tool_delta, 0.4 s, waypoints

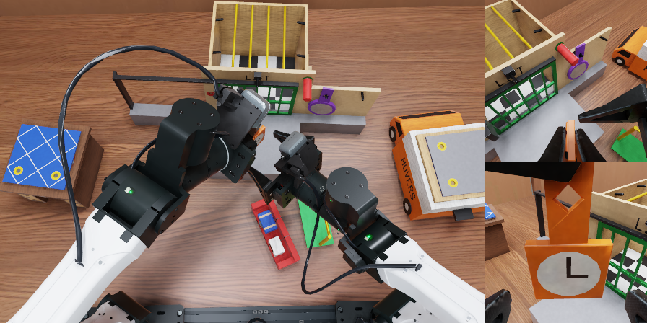R 36 682 256, -71 20 67, 69 0 73, 79. L 13 600 267, 57 54 62, 74 -1 -68, 4. Camera 893, 0 94 33, 100 0 0

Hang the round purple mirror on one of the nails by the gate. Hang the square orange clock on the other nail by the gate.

R508501513500502500501 L500500500500500500496
